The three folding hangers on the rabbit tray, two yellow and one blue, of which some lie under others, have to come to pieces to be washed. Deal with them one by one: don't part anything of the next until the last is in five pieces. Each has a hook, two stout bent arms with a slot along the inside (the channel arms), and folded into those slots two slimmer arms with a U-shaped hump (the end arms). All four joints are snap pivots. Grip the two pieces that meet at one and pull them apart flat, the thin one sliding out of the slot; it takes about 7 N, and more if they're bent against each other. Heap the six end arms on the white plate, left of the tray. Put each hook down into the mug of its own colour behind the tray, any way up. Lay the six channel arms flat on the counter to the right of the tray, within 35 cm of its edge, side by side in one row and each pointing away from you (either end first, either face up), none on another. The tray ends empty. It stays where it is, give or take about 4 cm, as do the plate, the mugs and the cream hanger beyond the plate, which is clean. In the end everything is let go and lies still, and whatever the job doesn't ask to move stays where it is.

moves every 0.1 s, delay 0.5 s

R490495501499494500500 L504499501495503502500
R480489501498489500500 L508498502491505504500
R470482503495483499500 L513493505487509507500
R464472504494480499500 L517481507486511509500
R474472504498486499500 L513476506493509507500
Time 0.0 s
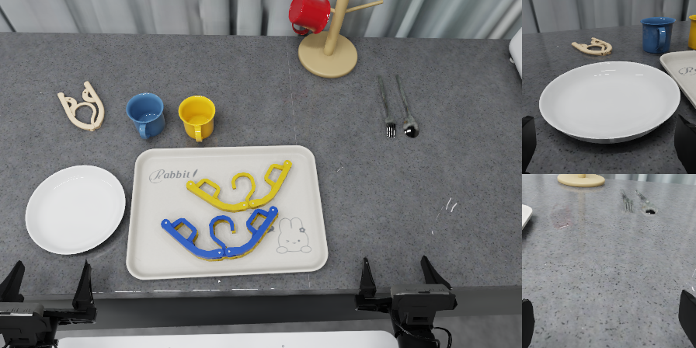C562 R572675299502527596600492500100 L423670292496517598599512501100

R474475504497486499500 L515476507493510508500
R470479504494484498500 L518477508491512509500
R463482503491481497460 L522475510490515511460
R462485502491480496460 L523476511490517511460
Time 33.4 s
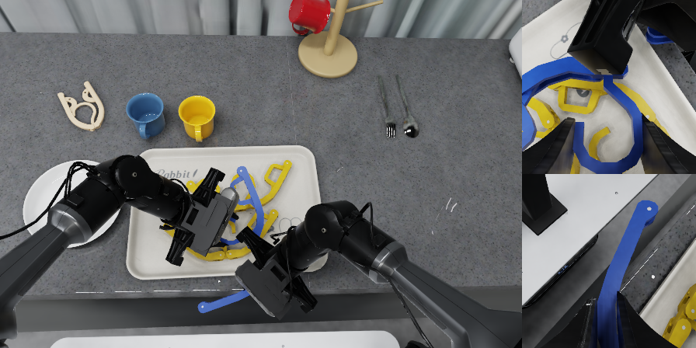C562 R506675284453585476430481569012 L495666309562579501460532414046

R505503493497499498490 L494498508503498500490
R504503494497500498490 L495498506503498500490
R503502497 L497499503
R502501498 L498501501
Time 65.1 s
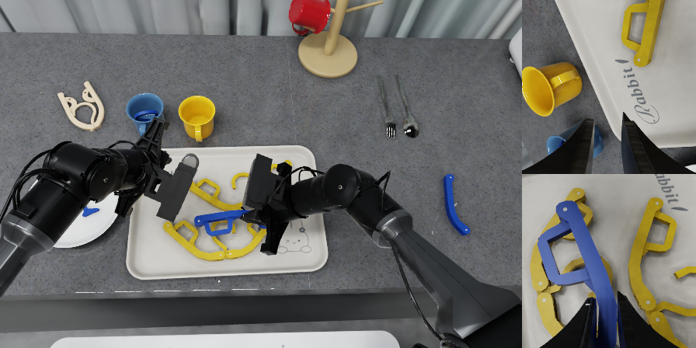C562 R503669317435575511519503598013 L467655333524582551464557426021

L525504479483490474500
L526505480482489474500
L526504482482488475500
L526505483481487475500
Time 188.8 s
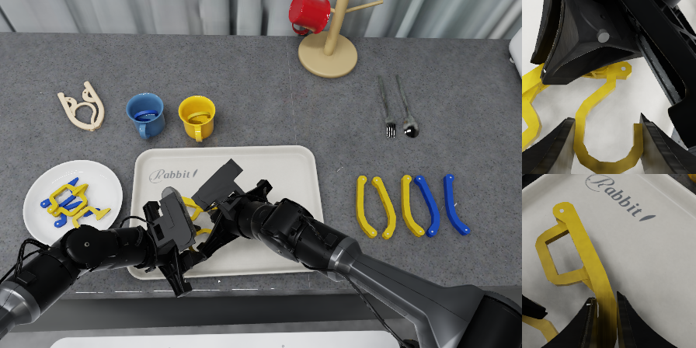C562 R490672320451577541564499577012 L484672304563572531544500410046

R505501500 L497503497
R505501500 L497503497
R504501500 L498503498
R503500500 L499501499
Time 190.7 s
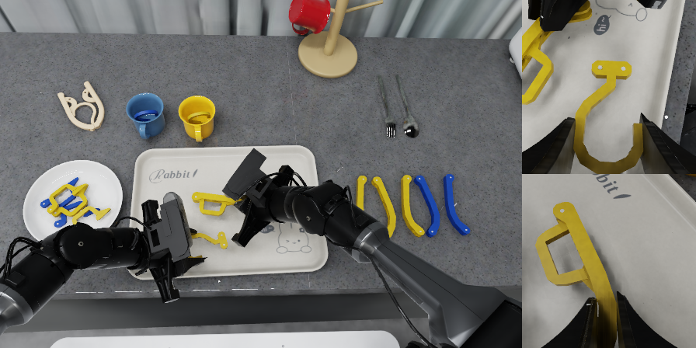C562 R501673325448578533550497586012 L482669302561575527529510405046

R498500488494492505490 L494484534519510514490
R496500488494494505490 L496489538518510515490
R495501489493496504490 L499493540518510515490
R494502489493497503490 L502495541519510515490
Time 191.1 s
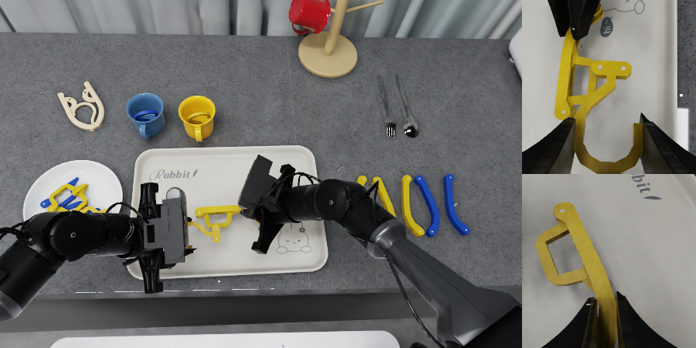C562 R503673321439576522531497595012 L478661305554579530510530405046

R494502489493498503490 L504497540519511516490
R494501490493499503490 L506497540519512516490
R494501490493499503490 L506495538519512516490
R494502492494499503490 L506494536520512515490
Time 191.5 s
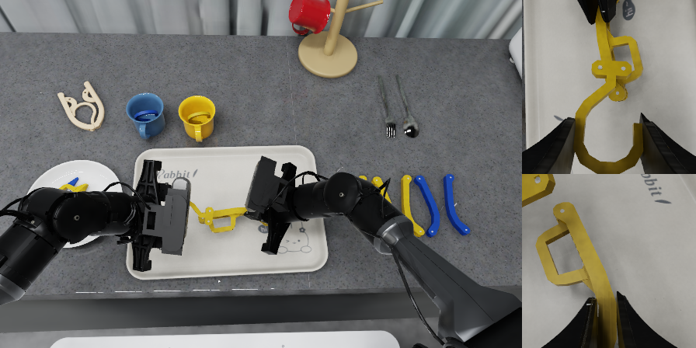C562 R505672320436575518523496597012 L476657313545581537491545411046

R496502495496499502490 L504492534520512516490
R498502498 L503490532520512516490
L502486530520512517490
L501483528521512517490
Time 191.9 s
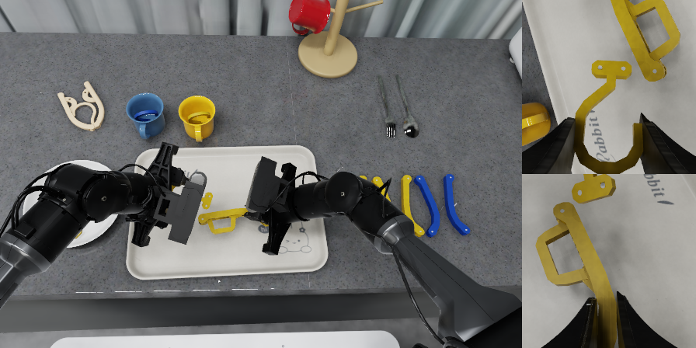C562 R505672319435574517522498597012 L475659323535584541470552420046

L499479527521511517490
L498477526521511518490
L497473527521510519490
L496472527521510520490
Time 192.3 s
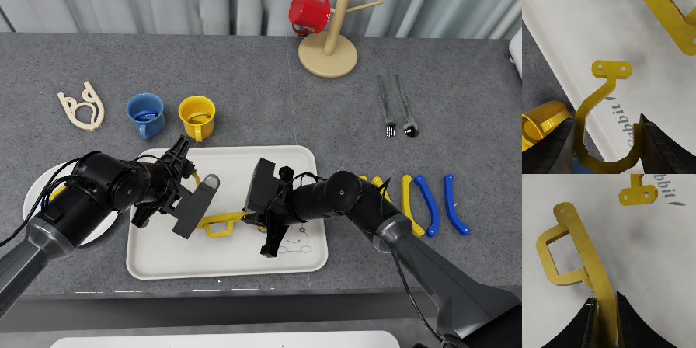C562 R503672318434574513522502598012 L475661330525585547449553432046

L495471528521510520490
L496470529521510520490
L497469531520511521490
L498469532520511522490
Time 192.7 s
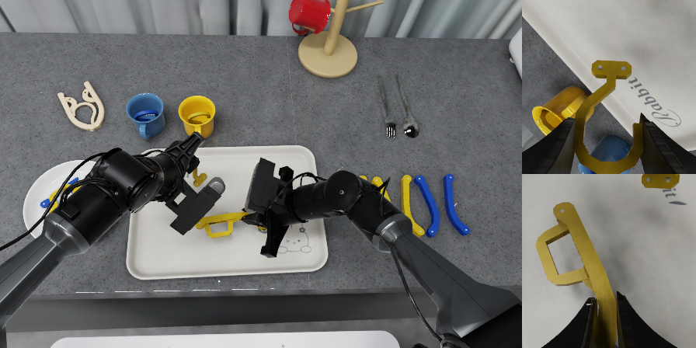C562 R503672318434574513521502598012 L474659335514582556432549445046

L500470532519510522490
L501472530518509520490
L501473526516508516490
L501474522514508514490
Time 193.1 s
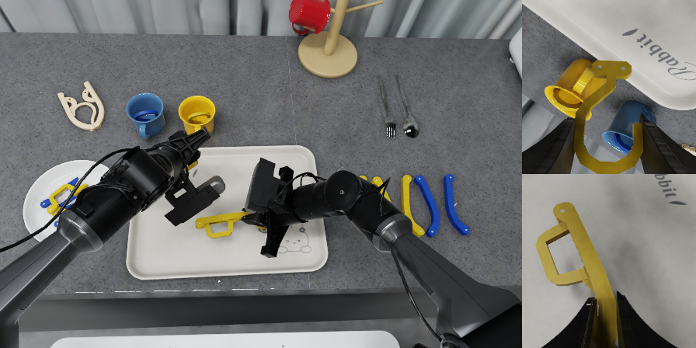C562 R504672318434574513521502598012 L471655341503576565418539458046

L502474519513507512490
L502474518513507512490
L502474516513506510490
L501473515513506510490
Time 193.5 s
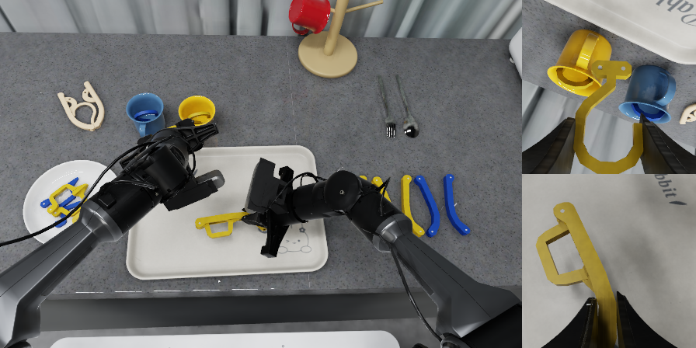C562 R504672318434574513521502598012 L470653349493569572409525468046

L501472515513506511490
L502471514512506510490
L502473512511505508490
L502474509510505506490
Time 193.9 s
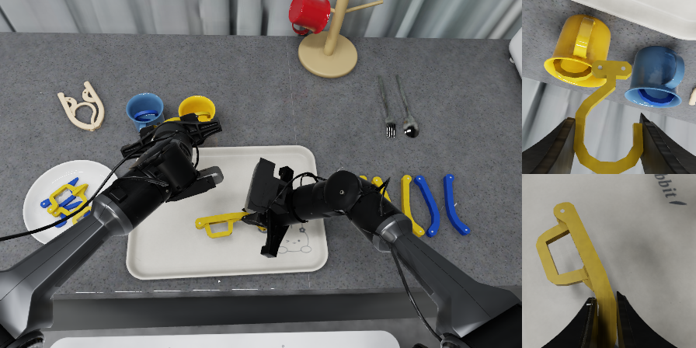C562 R504672318434574513521502598012 L470652353489565575405516473046

L502474508510504504490
L502474507510504504490
L502474507510504504490
L502475507510504504490
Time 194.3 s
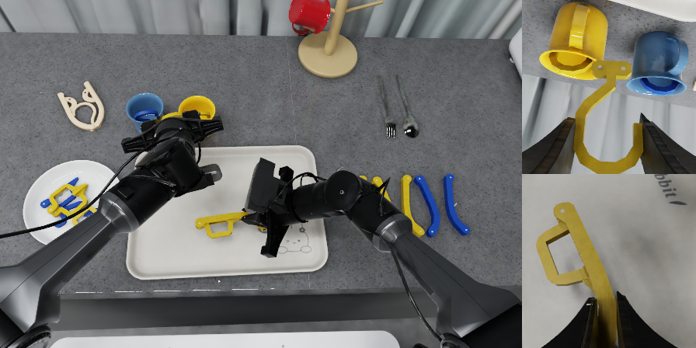C562 R504672318434574513521502598012 L470651355487562577404510475046

L501477506509504503490
L501481505507503502490
L500486503505502501490
L500493502
L500497501
